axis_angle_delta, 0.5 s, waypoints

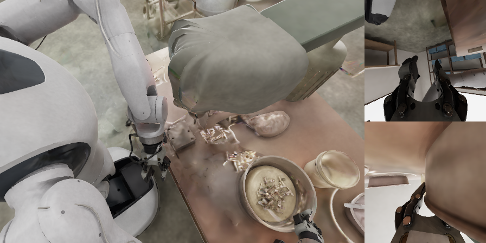R 507 -588 62, 70 18 -70, -15 98 10, 8. L 164 -206 116, -34 -55 -76, 77 -63 11, 35. Camera 175 -337 771, 25 35 -90, 82 -58 0

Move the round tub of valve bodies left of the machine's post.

right position: -8.7 14.9 -0.2; rotation: -0.02 0.02 1.00 20.9; gripper: 0.0
left position: 0.0 0.0 0.0; gripper: 3.4
